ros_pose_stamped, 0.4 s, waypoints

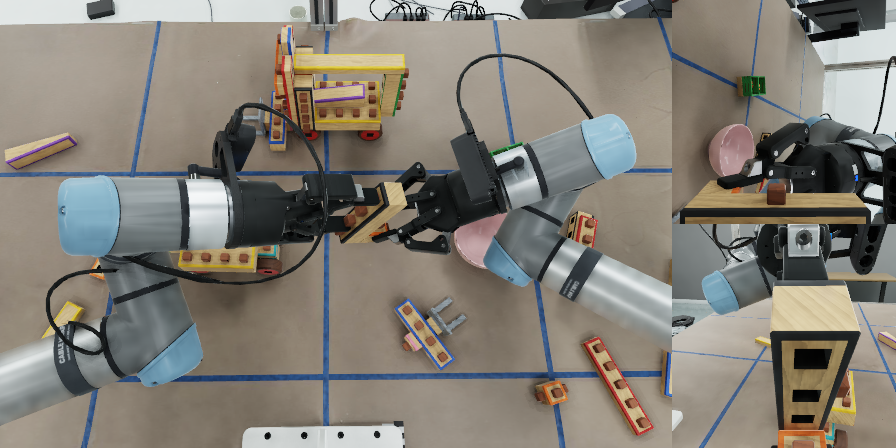R 401 -86 214, -18 89 -42, 98 19 0, 32. L 395 -56 291, 18 -89 -42, 8 -41 91, 78. Camera 186 -21 805, 35 -1 -94, -2 -100 0
right_pose: {position: {x: 0.4012, y: -0.0865, z: 0.2145}, orientation: {x: -0.536, y: -0.650, z: -0.342, w: 0.417}}
right_gripper: {position: 0.0320}
left_pose: {position: {x: 0.3950, y: -0.0563, z: 0.2909}, orientation: {x: 0.837, y: 0.083, z: 0.055, w: 0.538}}
left_gripper: {position: 0.0776}

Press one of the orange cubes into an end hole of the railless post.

right_pose: {position: {x: 0.4013, y: -0.0857, z: 0.2147}, orientation: {x: -0.536, y: -0.649, z: -0.343, w: 0.417}}
right_gripper: {position: 0.0454}
left_pose: {position: {x: 0.3952, y: -0.0562, z: 0.2908}, orientation: {x: 0.838, y: 0.083, z: 0.055, w: 0.537}}
left_gripper: {position: 0.0378}
